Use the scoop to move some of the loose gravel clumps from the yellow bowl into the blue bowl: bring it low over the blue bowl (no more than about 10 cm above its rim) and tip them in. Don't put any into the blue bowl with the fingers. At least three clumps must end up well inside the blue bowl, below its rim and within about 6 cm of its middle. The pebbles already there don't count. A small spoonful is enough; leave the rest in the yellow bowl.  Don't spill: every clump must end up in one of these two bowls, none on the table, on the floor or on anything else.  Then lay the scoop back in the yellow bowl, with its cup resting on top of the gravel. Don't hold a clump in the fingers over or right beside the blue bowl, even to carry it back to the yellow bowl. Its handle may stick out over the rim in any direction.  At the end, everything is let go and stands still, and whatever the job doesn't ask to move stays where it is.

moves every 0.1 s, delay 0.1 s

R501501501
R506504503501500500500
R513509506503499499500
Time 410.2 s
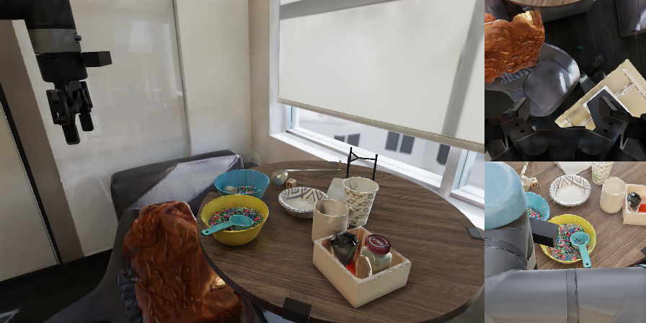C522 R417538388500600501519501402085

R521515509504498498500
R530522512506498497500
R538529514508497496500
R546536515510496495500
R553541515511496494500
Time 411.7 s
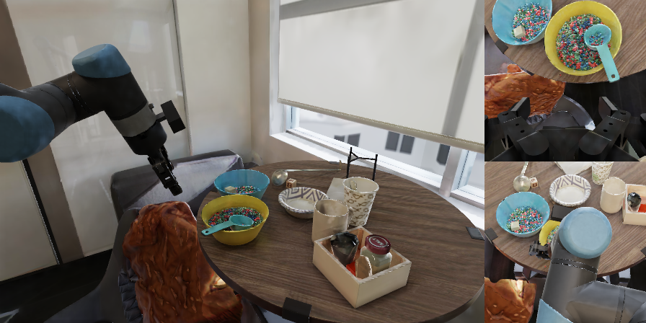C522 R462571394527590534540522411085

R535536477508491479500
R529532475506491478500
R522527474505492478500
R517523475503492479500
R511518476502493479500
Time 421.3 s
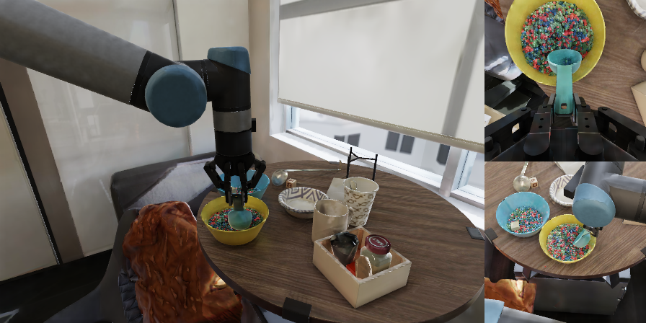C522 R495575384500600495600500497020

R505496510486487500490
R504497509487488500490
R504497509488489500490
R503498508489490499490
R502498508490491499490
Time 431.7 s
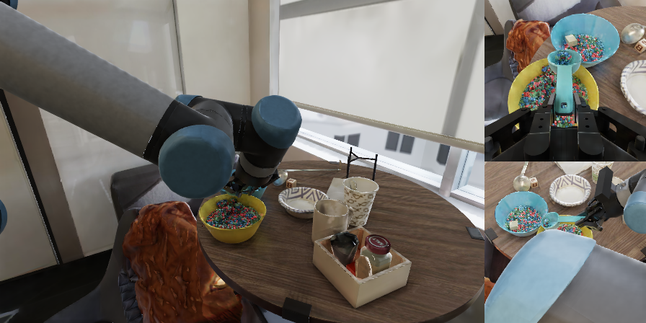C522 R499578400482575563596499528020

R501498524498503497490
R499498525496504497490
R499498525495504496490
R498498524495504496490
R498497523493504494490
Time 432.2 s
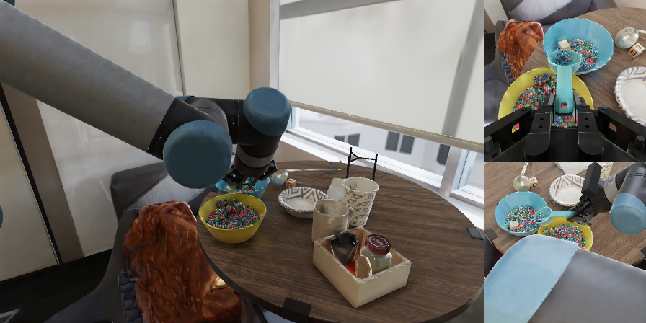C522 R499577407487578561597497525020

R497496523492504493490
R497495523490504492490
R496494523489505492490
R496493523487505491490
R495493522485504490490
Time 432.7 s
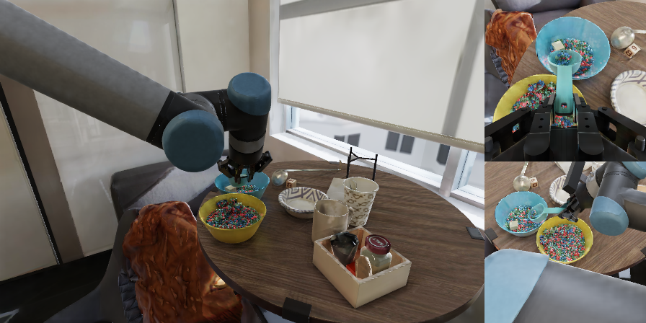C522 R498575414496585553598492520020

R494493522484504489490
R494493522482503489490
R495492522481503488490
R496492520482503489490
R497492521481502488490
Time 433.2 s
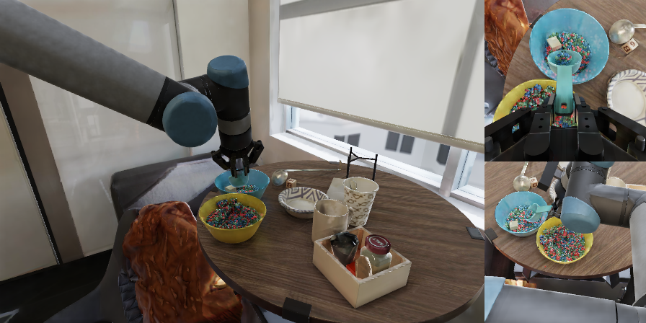C522 R496574420506593537597486519020

R498492521480502487490
R498493519482502488490
R499494520481501488490
R499496521481501488490
R499497519483501489490
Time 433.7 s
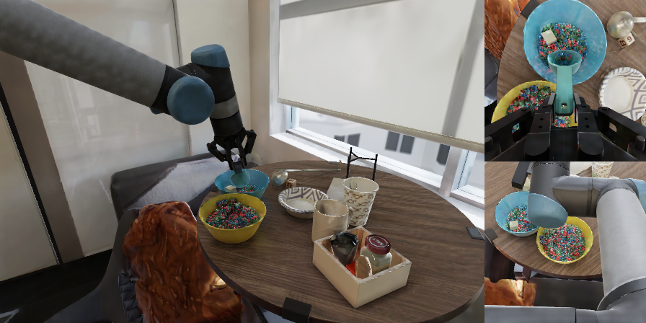C522 R495572425519596518595478521020

R499498520482501489490
R498498521481501489490
R498499519482500490490
R497500520481500489490
R497501521480500489490
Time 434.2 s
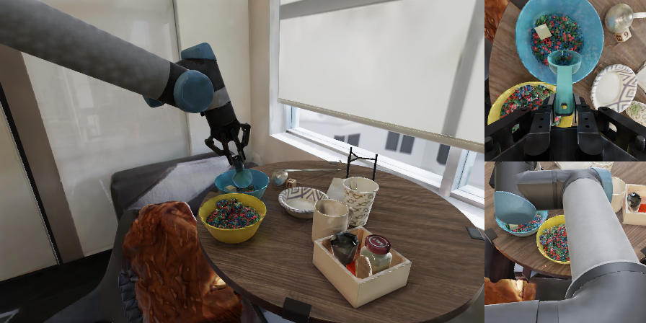C522 R495571431530595500592471525020

R497501519482500490490
R497502520481500490490
R496502521480500491490
R497503519481500492490
R495503520481500492490
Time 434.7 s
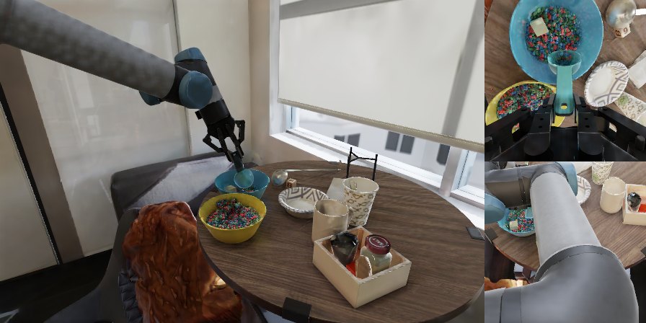C522 R494570437540589479589467531020

R494504521480500492490
R493505521480499492490
R492505522480499492490
R492506522480499492490
R491506522480500492490
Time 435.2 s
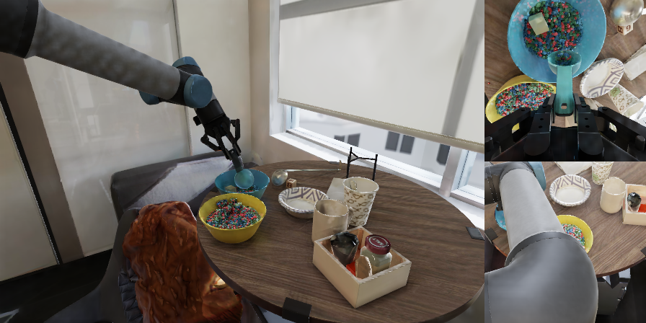C522 R492571442547580464586467538020

R491507522480500492490
R491508523479500492490
R492508522480500492490
R492509521480499492490
R493509520481499493490
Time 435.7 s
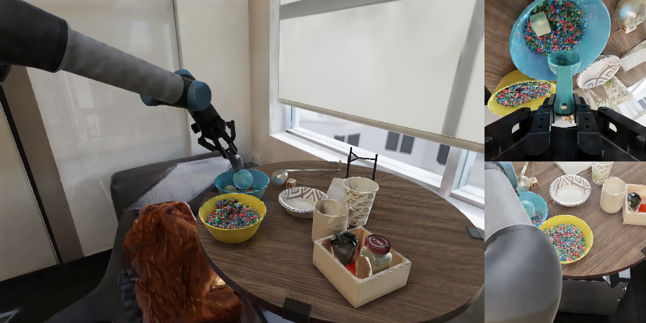C522 R489572448553567448584468544020

R493509519483499493490
R494509517484500494490
R494508516486500494490
R495508514487500495490
R495508513488500495490
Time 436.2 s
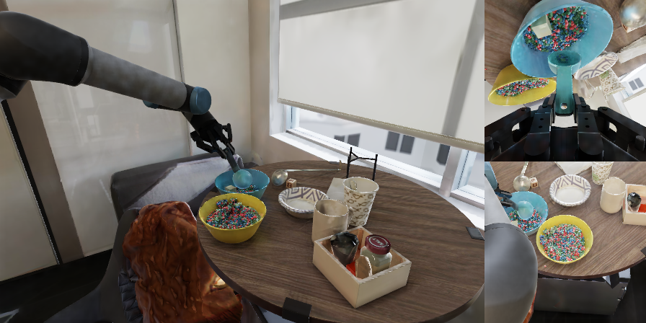C522 R487574453557554438582470549020

R496508512489499496490
R496508511490499496490
R497508510491499497490
R497507508492500497490
R498507507493500498490
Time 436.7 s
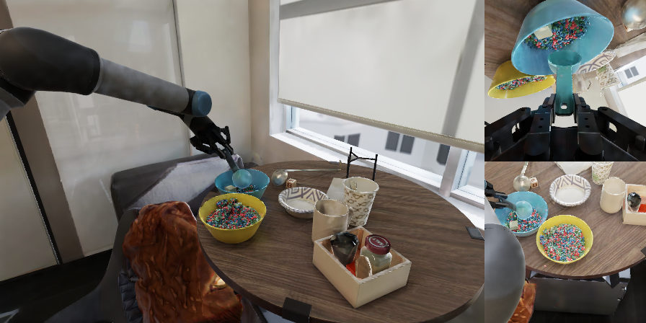C522 R486575456560545433580472553020

R498507507493500498490
R498506506494500498490
R498506506494500498490
R498506506495500498490
R498506506495499499490
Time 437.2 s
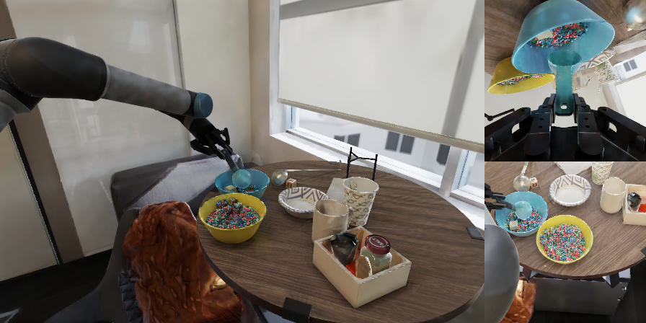C522 R486576457560539430580473554020

R498506505495499499490
R498506505496499499490
R498506505496500499490
R498506505496500499490
R498506505496500499490
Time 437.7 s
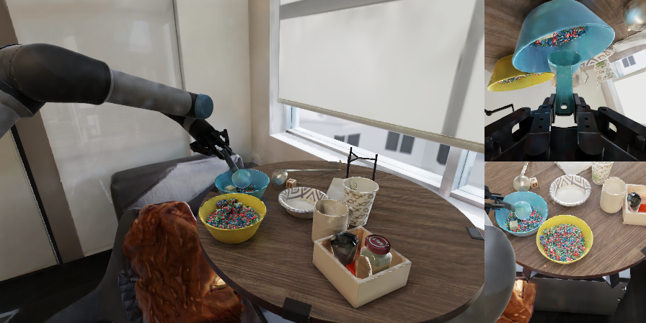C522 R485576458561535429579474555020

R499506505496500499490
R499506505496500499490
R499506505495500498490
R498506505496499498490
R499505504497499499490
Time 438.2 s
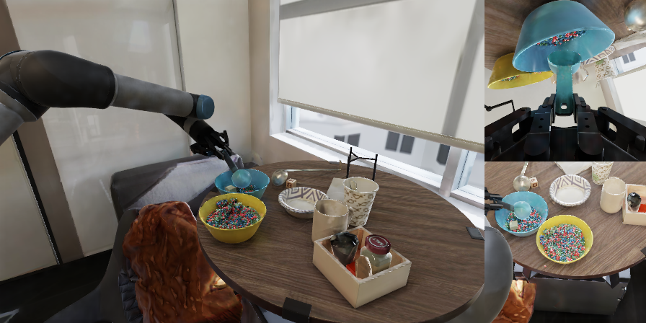C522 R485577459561531428579475556020

R499505503
R499505502
R499504502
R499504502
R499504501
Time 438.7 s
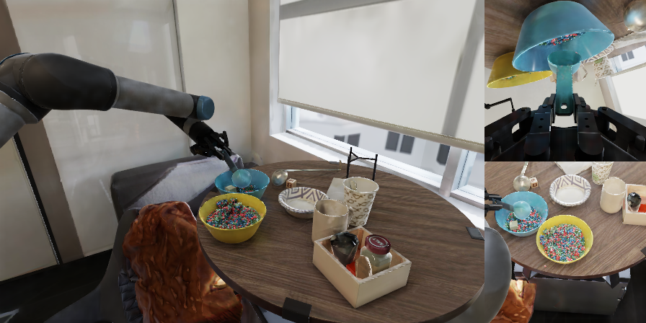C522 R485577460562530428578475557020

R500503501
R500502500
hold
hold
hold
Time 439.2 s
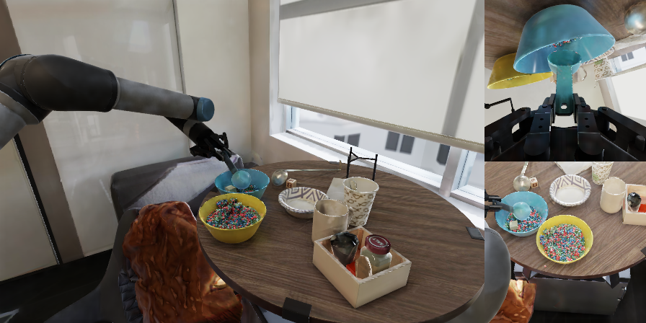C522 R485578460562530428578476557020

hold
R502495496503503501490
R504491493506505503490
R505487489509507505490
R506484488510508505490
R507482486512509505490
R507482484513509506490
R507481483514509506490
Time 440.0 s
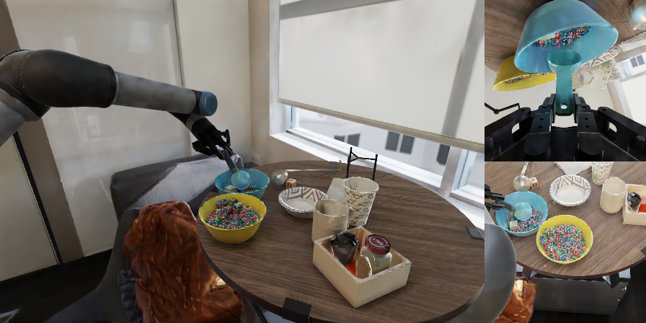C522 R486576457555540426584475549020

R506482483513509505490
R506483482513509505490
R505483481513509505490
R505483480514509505490
R505484481513508505490
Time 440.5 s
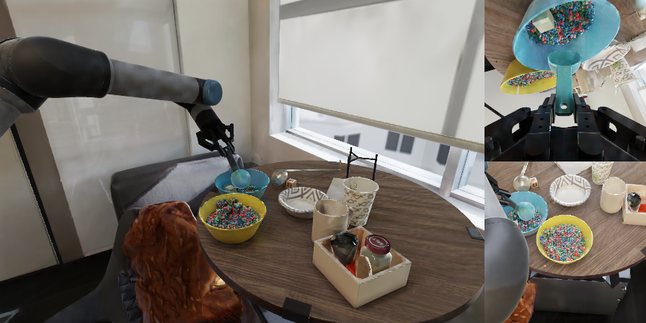C522 R488571451545554428590474536020

R504485480513508505490
R504485480513508505490
R504485479513508504490
R503485478514509504490
R503486477514509504490
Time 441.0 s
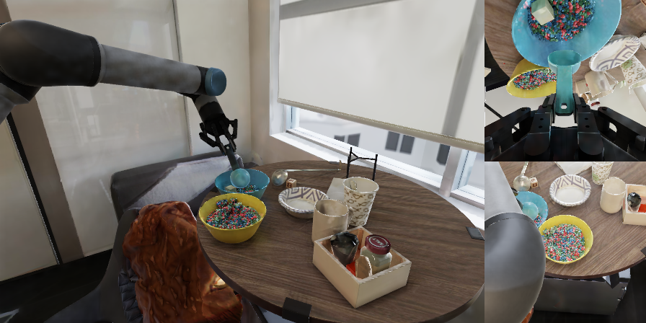C522 R489568446537564432593475527020

R502486477514508504490
R502487477513508504490
R501487477513508503490
R501489480511507503490
R500489480511507502490
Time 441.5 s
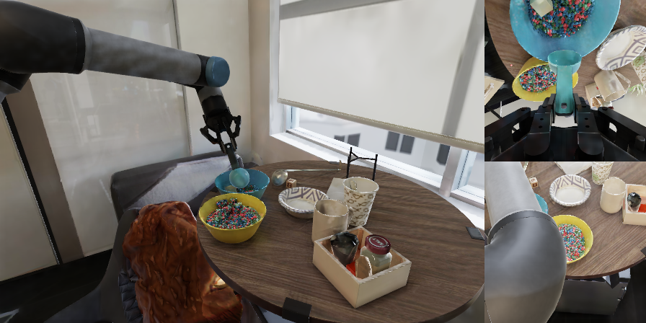C522 R489565440528574439596476516020

R500490479511507502490
R500490478512507502490
R500490476513507502490
R500491480511506502490
R500492479511506502490
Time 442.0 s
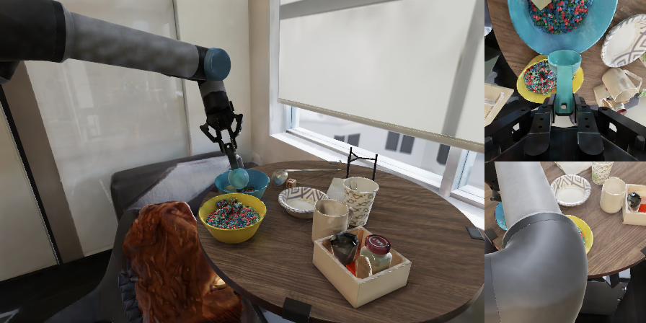C522 R489564434523581446597477506020

R499493479512506502490
R499493477513507502490
R499493476514507502490
R499494480511506501490
R499495480511506501490
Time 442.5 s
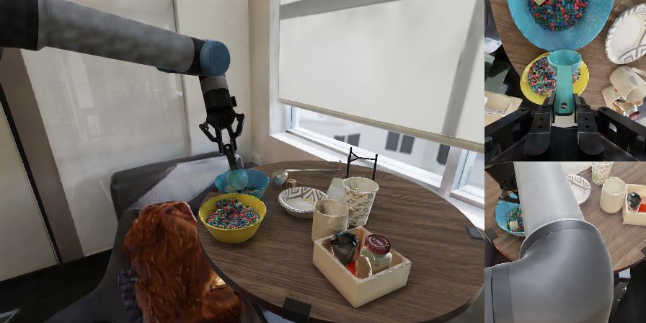C522 R489562428517588455598479497020

R499497480512507501490
R498498478513507501490
R498499478514507501490
R498500477515507501490
R498501477515508500490
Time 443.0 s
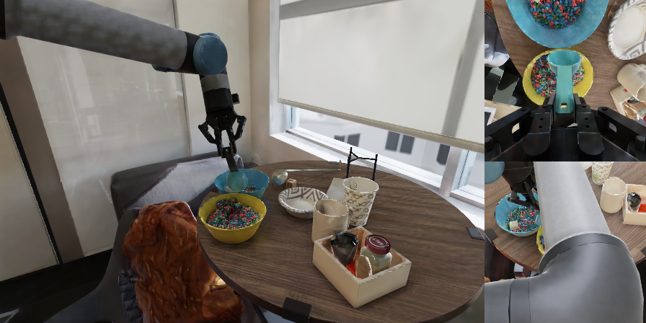C522 R489563422514593465597481488020

R498502476515508500490
R498502478515508500490
R497503478515507500490
R497503478515507499490
R496504478515507499490
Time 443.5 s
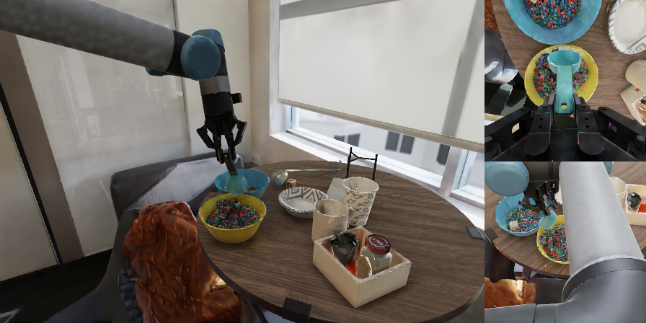C522 R488564415511597480596484477020

R496504479515507499490
R496505479515507499490
R496506479515507498490
R495507479515507498490
R495507480515507498490
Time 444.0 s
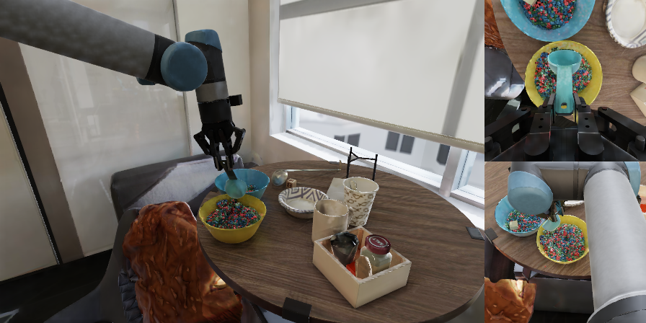C522 R487567409511599493594487469020

R495508480515507498490
R495508480515507497490
R495509480515507497490
R495508481515507497490
R494508481515507497490
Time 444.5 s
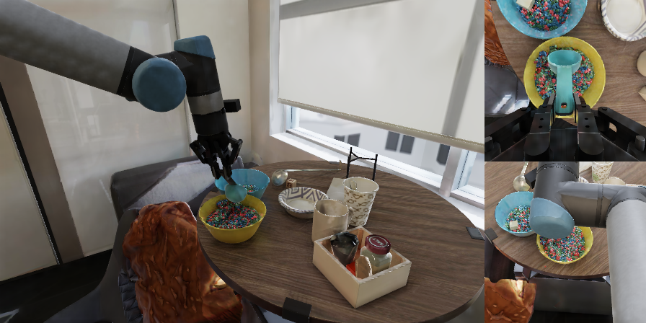C522 R486570403514599507591490460020

R494509481515507496490
R493509481514507496490
R493510481514506496490
R493510481514506495490
R493510481514506495490
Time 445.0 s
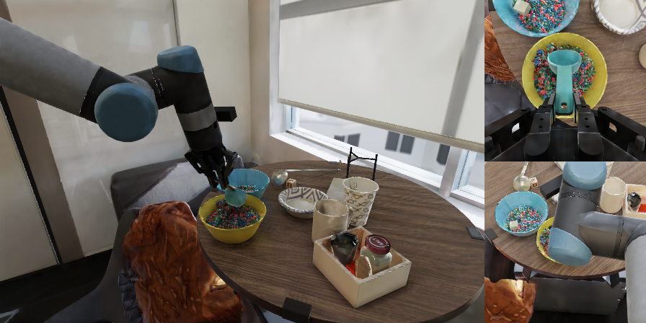C522 R484573398518596521588494453020

R493510481514506495490
R492511481514506495490
R494508485511505496490
R494509486511505495490
R494509486511505495490
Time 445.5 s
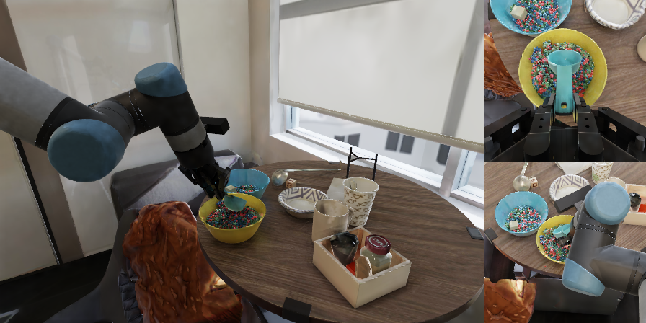C522 R482577393524592532585496447020

R493511485512506494490
R493512484513506494490
R494509487510505495490
R494510488511505494490
R494511489511505494490
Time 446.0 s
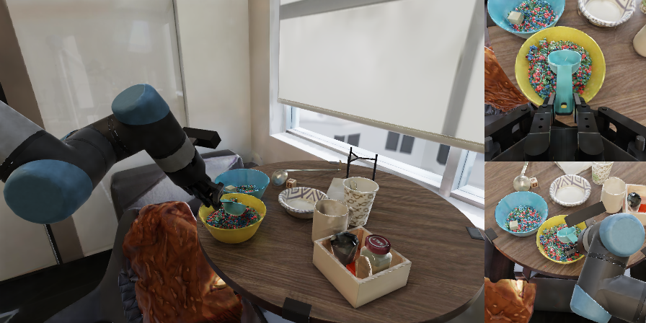C522 R480581389531586541582498443020

R494513489512506493490
R494514489512506493490
R494515490512506493490
R494515492512505493490
R495515494511505493490
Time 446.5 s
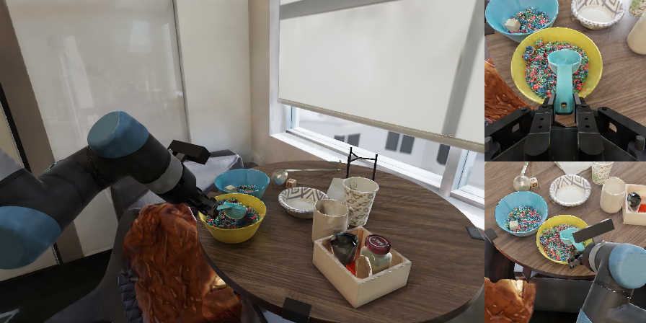C522 R479585386540578549578499438020

R495514495511504493490
R496513496510504494490
R496510497508504495490
R497509498506503496490
R497509498505502497490
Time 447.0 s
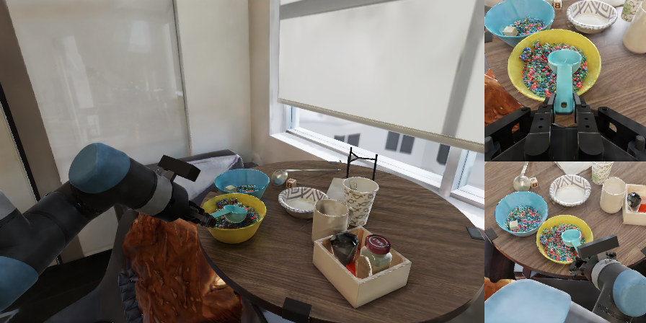C522 R478589384547569554576500435020

R498508499504502498490
R498508499503502498490
R499508499503502498490
R499507499502501499490
R499507499502501499490
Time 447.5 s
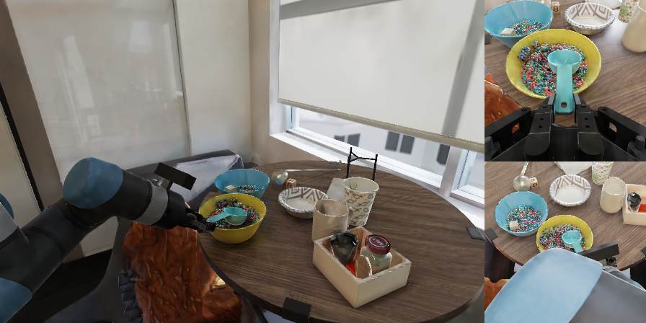C522 R478591384549567556575500433020

R499506499
R499505499502501499490
R499505499
R499504499
R499504499502501499490
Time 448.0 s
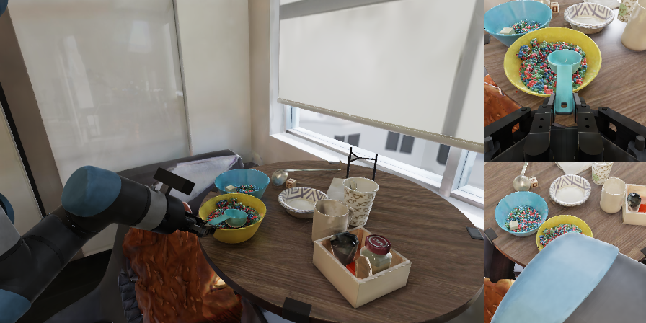C522 R477593384550566556574500433020

R499504500
R499504500
R499504500502501499490
R499504499
R499504499
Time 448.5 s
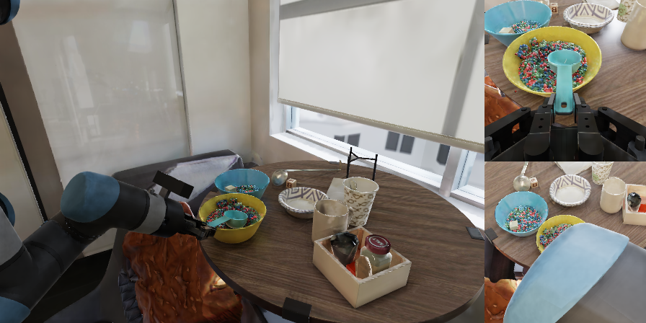C522 R477594384551564557574500433020

R499504499
R499503499502501499490
R499502500
hold
hold
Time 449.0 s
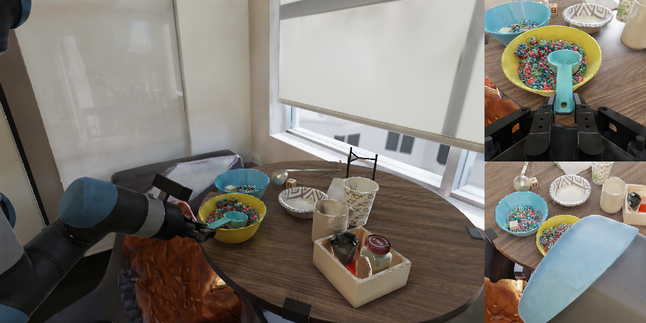C522 R477595384553563557573501432020

hold
hold
hold
hold
hold
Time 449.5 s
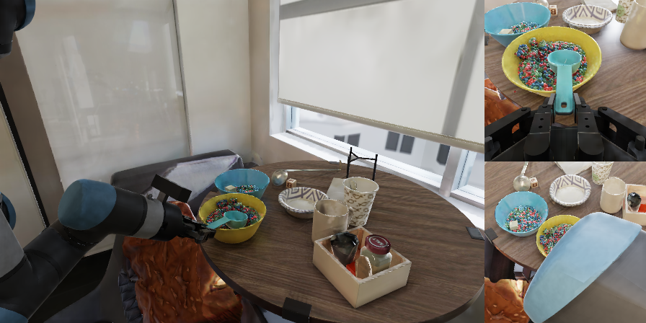C522 R477595384553562558573501432020

R500501499499500500531
R500501499499500500531
R500501499499500500531
R500500500500500500531
R500500500500500500523
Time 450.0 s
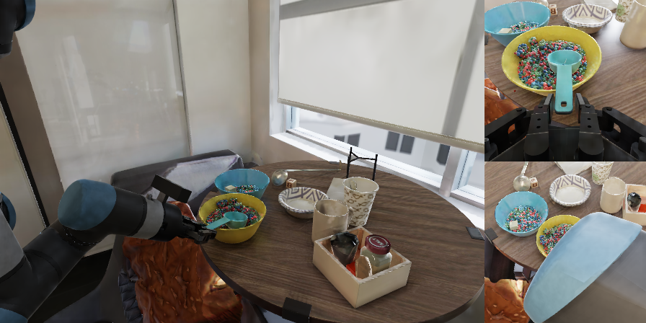C522 R477596384553563557573501432047

R500499500500500500508
hold
hold
hold
hold
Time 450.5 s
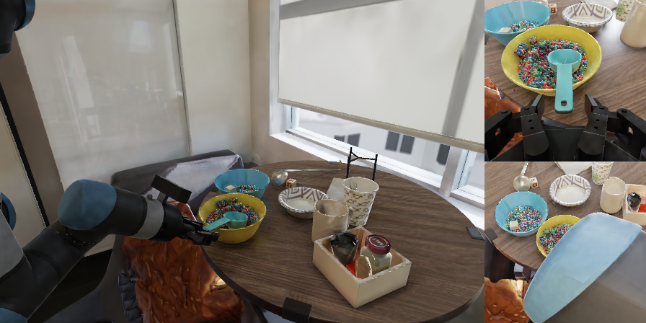C522 R477596384553563557573501432051

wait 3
R499494499500500500534
R498489498500500500534
R497484497500500500534
R497483496500500500534
R496481495500500500521
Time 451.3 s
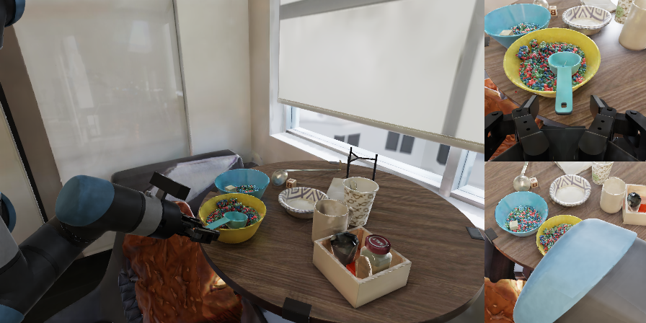C522 R476592383553563557573501432082

R495480494500500500506
R494479494
R493478493
R494481494
R493481493
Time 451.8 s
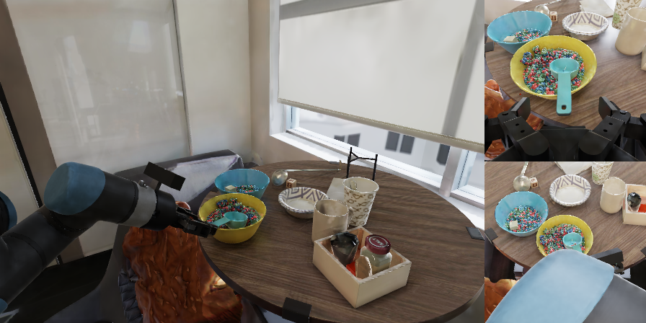C522 R475587382553563557573501432085

R493481493
R493480492
R492479492
R493480492
R495485494
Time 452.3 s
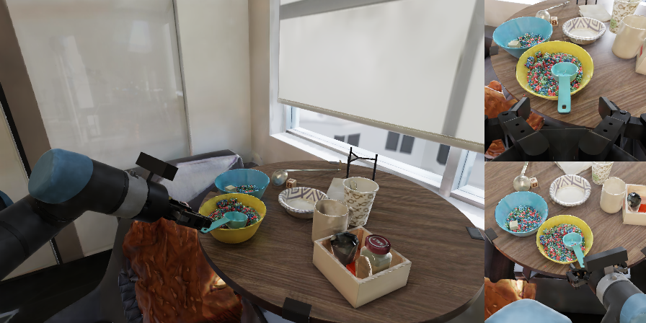C522 R473581379553563557573501432085

R496490496
R498495498
R499498499
hold
hold
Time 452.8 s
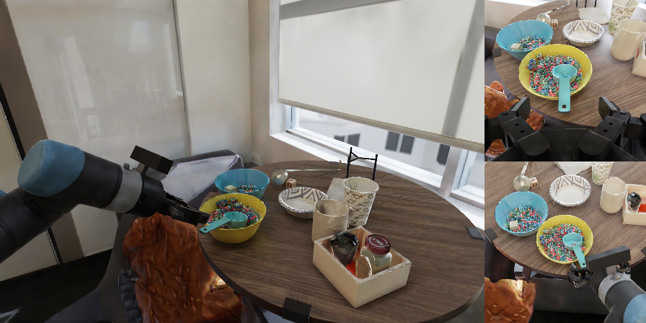C522 R472578378553563557573501432085

hold
hold
hold
hold
hold
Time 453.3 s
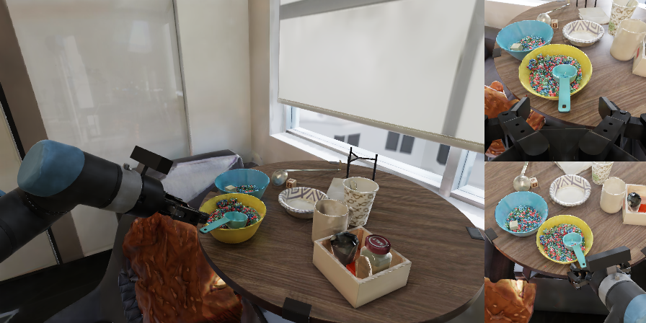C522 R472578378553563557573501432085

hold
hold
hold
hold
hold
